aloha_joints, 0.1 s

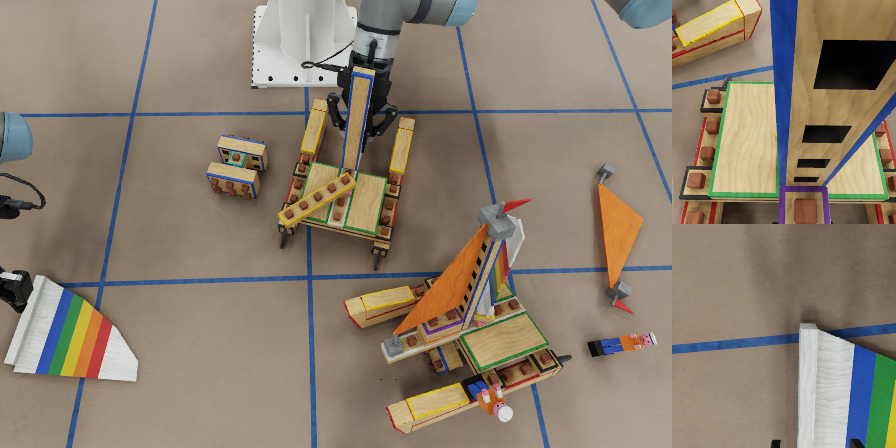R joints 60 -71 82 -66 114 230, 655 -510 91, 25 -8 -96, 11 99 -5, 49. L joints -13 -116 -110 -101 -71 -64, 363 88 104, 48 -14 -87, -28 -96 0, 32. Camera 851 -9 816, -41 6 -91, 5 100 5
[-0.227, -2.032, -1.925, -1.768, -1.239, -1.123, 0.37, 1.041, -1.240, 1.435, -1.147, 1.986, 4.009, 0.56]

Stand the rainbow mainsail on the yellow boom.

[-0.226, -2.036, -1.909, -1.778, -1.240, -1.124, 0.00, 1.041, -1.240, 1.435, -1.147, 1.986, 4.009, 0.56]
